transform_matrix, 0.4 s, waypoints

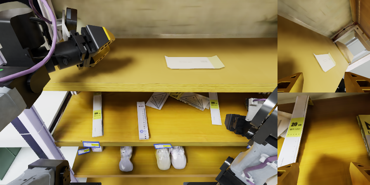R 248 -370 45, 87 -10 -48, -14 -99 -4, 58. L 247 89 350, 60 -80 -1, -50 -39 77, 45. Camera -155 6 526, 76 1 -65, 0 -100 -1
right matrix: 0.469 -0.142 0.872 0.248 -0.104 -0.989 -0.105 -0.370 0.877 -0.042 -0.478 0.045; gripper: 0.058
left matrix: 0.623 -0.498 0.603 0.247 0.461 -0.389 -0.798 0.089 0.632 0.775 -0.013 0.350; gripper: 0.045

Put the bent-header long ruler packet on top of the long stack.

right matrix: 0.400 -0.189 0.897 0.271 -0.092 -0.982 -0.166 -0.329 0.912 -0.016 -0.410 0.057
left matrix: 0.622 -0.500 0.602 0.247 0.460 -0.389 -0.798 0.089 0.633 0.774 -0.012 0.350
